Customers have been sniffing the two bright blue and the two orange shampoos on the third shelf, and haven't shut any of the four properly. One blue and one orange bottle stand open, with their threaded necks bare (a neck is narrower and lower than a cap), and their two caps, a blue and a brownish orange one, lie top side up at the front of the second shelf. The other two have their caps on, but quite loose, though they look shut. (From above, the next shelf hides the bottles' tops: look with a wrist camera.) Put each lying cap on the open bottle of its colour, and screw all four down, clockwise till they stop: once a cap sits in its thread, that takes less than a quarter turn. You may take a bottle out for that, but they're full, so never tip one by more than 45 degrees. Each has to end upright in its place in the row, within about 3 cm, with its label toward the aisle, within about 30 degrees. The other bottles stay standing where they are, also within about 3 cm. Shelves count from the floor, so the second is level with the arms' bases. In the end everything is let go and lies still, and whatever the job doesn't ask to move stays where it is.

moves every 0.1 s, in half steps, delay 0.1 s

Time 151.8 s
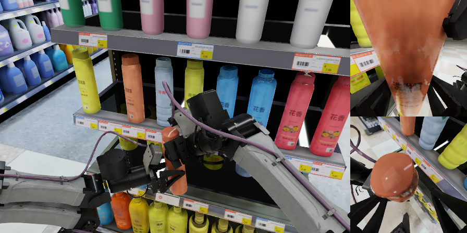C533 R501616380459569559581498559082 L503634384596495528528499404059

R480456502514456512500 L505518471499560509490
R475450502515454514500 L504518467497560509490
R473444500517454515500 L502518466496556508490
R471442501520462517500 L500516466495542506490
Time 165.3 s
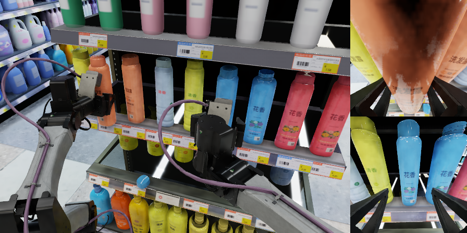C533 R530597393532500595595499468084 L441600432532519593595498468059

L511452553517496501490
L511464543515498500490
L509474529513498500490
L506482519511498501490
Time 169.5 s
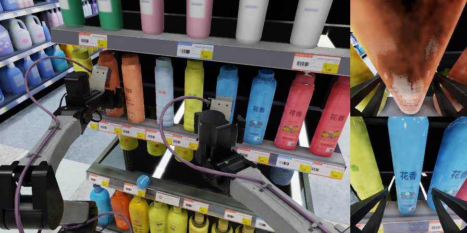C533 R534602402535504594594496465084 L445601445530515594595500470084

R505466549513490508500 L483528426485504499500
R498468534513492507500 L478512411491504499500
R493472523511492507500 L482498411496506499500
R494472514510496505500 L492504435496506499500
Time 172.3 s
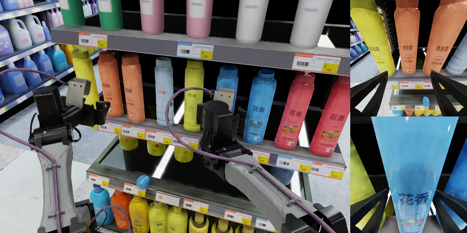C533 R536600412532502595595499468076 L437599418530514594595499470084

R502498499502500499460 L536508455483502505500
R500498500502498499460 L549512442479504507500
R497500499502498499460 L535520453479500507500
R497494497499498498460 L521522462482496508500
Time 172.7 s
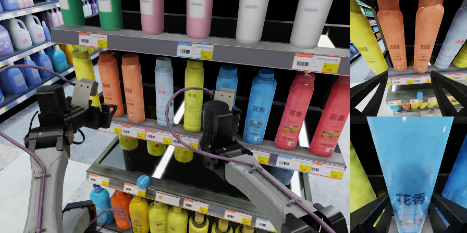C533 R536600412533502594594499467056 L446598411538519591592501462084

R498488494495500497490 L512522471482490510500
R490498468492498496490 L517518474482490510500
R485508440490496495490 L516510476486488509500
R474506418494490495490 L492510488488478508500
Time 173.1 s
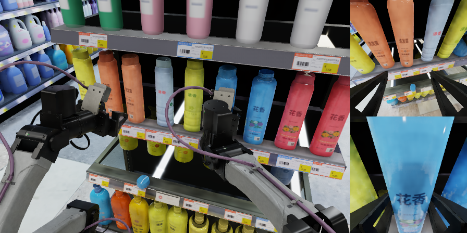C533 R535600410531504595595498469056 L455599403546528584587503451084

R475502407499488498490 L479514500488472508500
R477500409502490499490 L477516505490470509500
R488498435 L480514509492474507500
R481500441505492503490 L487514504492480509500
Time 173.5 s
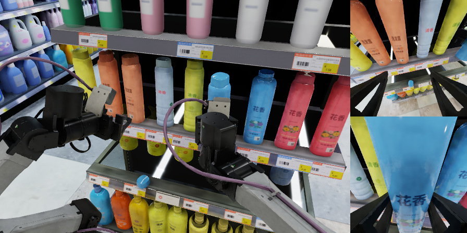C533 R528601397520505598598496480056 L458600399546533583587505450084

R475496441511486507490 L488512502492478509500
R469484430517480514490 L499510492493486511500
R467488443521482521490 L508510487493488513500
R470498465524490524490 L503512489494484514500
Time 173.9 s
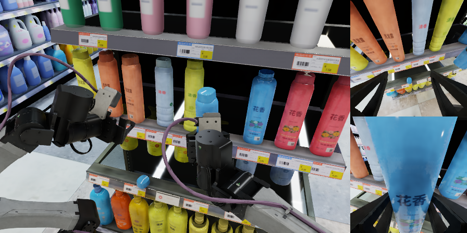C533 R519607387506508600600493495056 L461601396546537580585507448084

R471514482522496524490 L500510487496482514500
R468520491521496527490 L515506481494484508500
R470510493522496531490 L528500474493486504500
R473502496526498536490 L539494471491488499500
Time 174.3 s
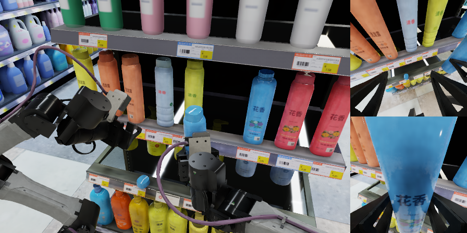C533 R511619384496508600600492504056 L467601390547544576582508444084

R488474495526502536490 L520496485495486497500
R487472498524502536490 L521498481493488498500
R484474497525500538490 L529498472492492501500
R476494497522498537490 L547494458490498501500
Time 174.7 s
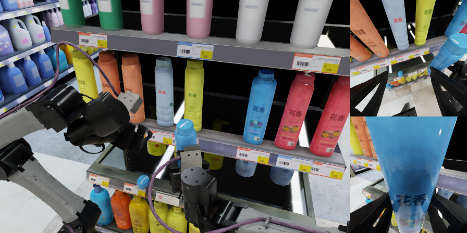C533 R506628384492506599599494509056 L474601384548550572582504443084

R482494497520498531490 L542502468495496504500
R485492499517500528490 L545508469493496504500
R485486499517500528490 L549508468488500502500
R480494498515498527490 L559502462485504499500
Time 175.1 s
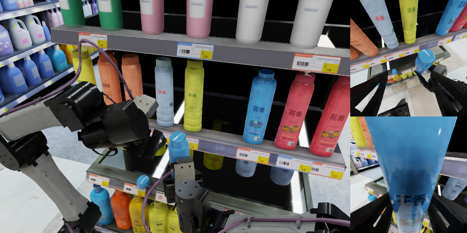C533 R501639384488507599599493512056 L484601377548555569581502441084

R487490498514500523490 L550504467487504500500
R494480500514502523490 L554520485491502499500
R498464501514504525490 L551530503
R499458503514504525490 L548534512500502500500
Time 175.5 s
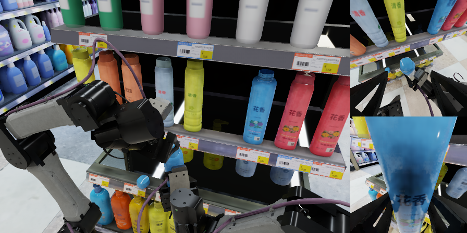C533 R498646384486509599598490515056 L492602373551559563580496439084

R503456501514504523490 L541536518
R504456501514504523490 L535530516505504503500
R506456500514504523490 L527524519505502503500
R506456500513504521490 L520518517505502503500
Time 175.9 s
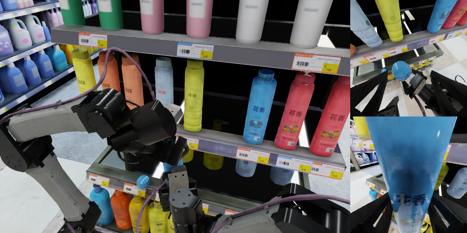C533 R498647384486509599598491515056 L498607375550560562579496439084

R504456501513504521490 L516516516
R504456501513504521490 L510514512505500503500
R504458501512504519490 L504514513506500505500
R504462501510504518490 L501514516506498506500
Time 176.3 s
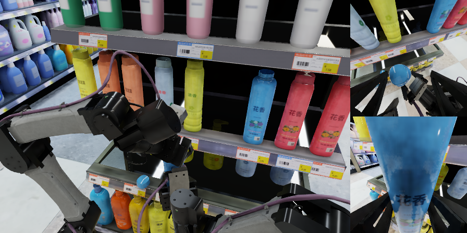C533 R498645384486507599599493515056 L500608377551560562579497438084

R504470501509504514490 L498516521507498508500
R502478499506502511490 L498516520507498508500
R500486500504502507490 L498514513505498509500
R498494501 L499510509504498507500
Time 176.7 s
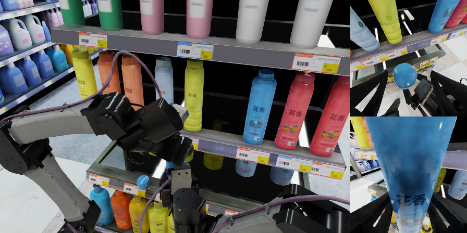C533 R498642384487502599599499513056 L501609379550560563579499438084

L498510507504498505500
R496502501 L498508507504498505500
R496504501 L498508507503496503500
R496506501 L498508507503496503500
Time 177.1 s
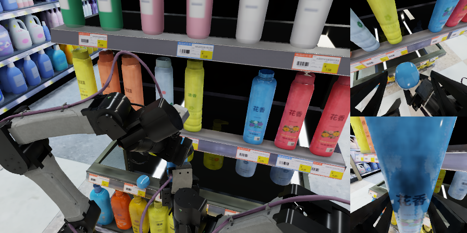C533 R499640384488500599599500512056 L501610379550560562578500438084

R496506501 L498508507
R496504501 L498508507
L497506505
L499502504
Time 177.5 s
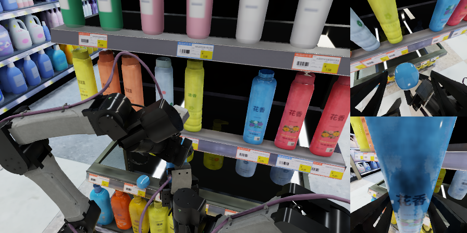C533 R498641384488501599599499512056 L501610380549561563578501438084

hold
hold
hold
hold
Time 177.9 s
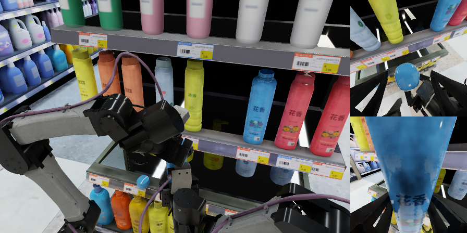C533 R498641384488501599599499512056 L501611380548560564579502439084

hold
hold
L500510506500500500460
L500518513497500499460
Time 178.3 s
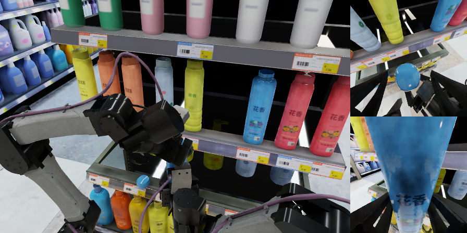C533 R498641384488501599599499512056 L501611380548560564579502439075

L497510511499502498460
L499494503499504498460
R497494499 L498490501500504500460
R497494499 L498492501500502500460
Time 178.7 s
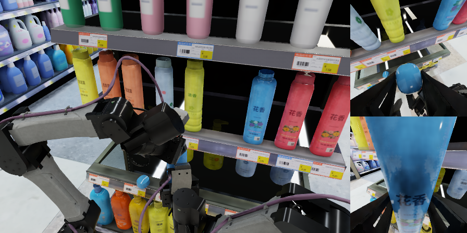C533 R499642384489502599599498511056 L500613382547560564580502440045

R495508497496484495490 L504492499499514496460
R492522496493472490490 L510490497498524494490
R487524492493456490490 L511490494498540494490
R481528487493444492490 L512494490497552499490
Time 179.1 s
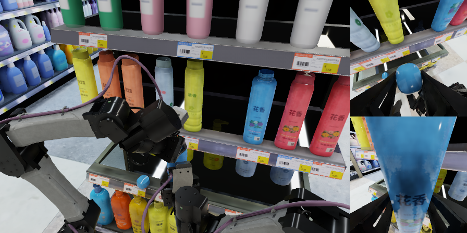C533 R499641384483503599599498517056 L501612382551559562577500436045

R478522484496440495490 L508498487499560503490
R476508483498436501490 L507496483501564504490
R473500481501440504490 L505494482503562503490
R475496481502442506490 L502494479506560505490
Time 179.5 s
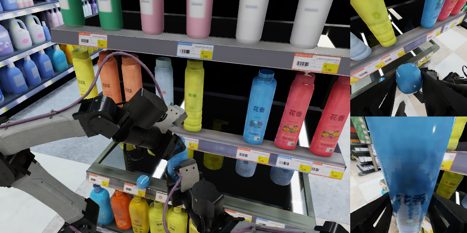C533 R499642385460505592592496540056 L501613383563561548561498421045

R476486483506450506490 L501498477504552505490
R476474484509458508490 L501498477504546505490
R478470484511470507490 L500498475501536504490
R481472485511474507490 L500492475501534502490
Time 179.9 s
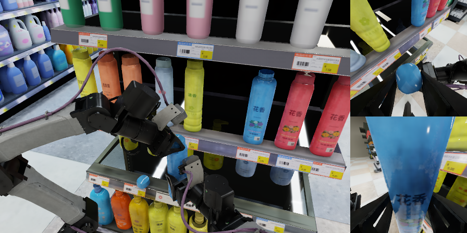C533 R498642385444505583583498556056 L501613384570562536546500411045

R483472486511472507490 L498486475503534501490
R485474486512470505490 L498488475503536501490
R484474484512468505490 L498486475503538501490
R500500500500500500490 L500500500500500500490
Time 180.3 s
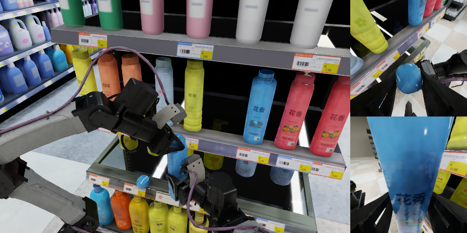C533 R499642385439505579579498561056 L502613385572562531542498409045

R500500500 L500500500500500500490
hold
R504496501 L501496497
R504496501 L503496495
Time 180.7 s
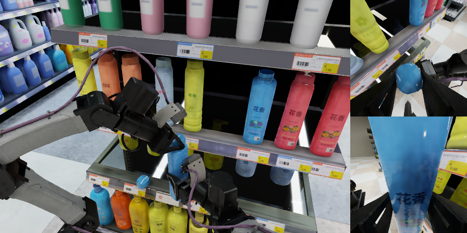C533 R499642386439506579579498561056 L501613385572562531542497409045

R504496501 L503496495501504497539
R504496501 L503496495501504497539
R504496501 L503496495501504497533
R505492503 L503492495
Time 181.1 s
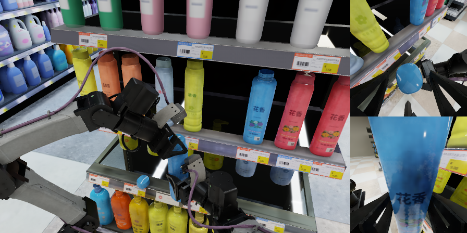C533 R499643386439507579579498562056 L501614386571563532543497410081

R503492501 L503492495
R503494501 L505492494
R501494502 L503492495
R501494502 L476484484498502501500
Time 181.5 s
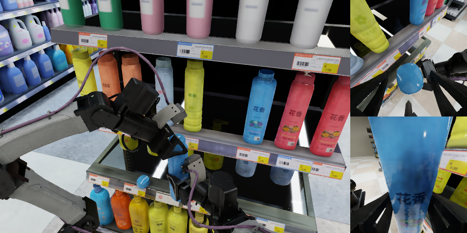C533 R499642385439507579579498561056 L501614386571563532542498409082

R500494500 L448478475495502506500
R500494500 L445478473494502508500
R506494500497504499490 L429478483497496503500
R513494500495510497490 L418492494498490501500
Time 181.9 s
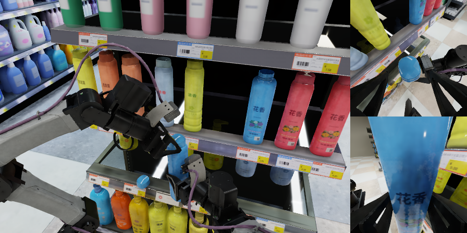C533 R499642385439507579579498561056 L496610383571563531542498409082

R513496502492514496490 L423502501498488501500
R524484503490524495490 L424526512499484503500
R532478500489532493490 L433550519497484505500
R540474500489536493490 L438562524496482508500
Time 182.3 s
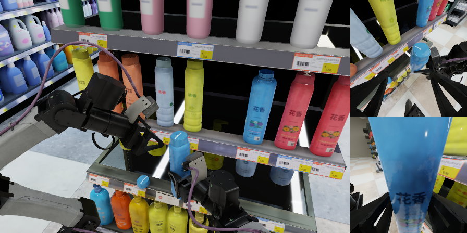C533 R500638385443506582582497557056 L483608385571558539549498413082

R547466502492540494490 L450570522495484506500
R552468505490544495490 L464572520497484505500
R554468504490544495490 L471578522499484503500
R544484505490536495490 L485548517500488500500
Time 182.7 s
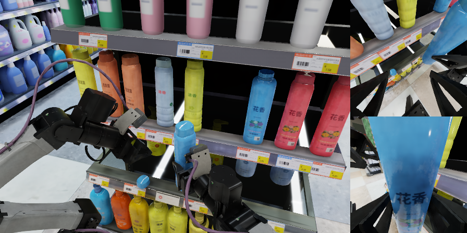C533 R504628384456503590590496544056 L474621389564562546560498420082

R544478505492536494490 L487544519502488499500
R543474503492538494490 L489548518504488499500
R544462501494540495490 L484572522500484500500
R540468502497534497490 L485554519500486500500
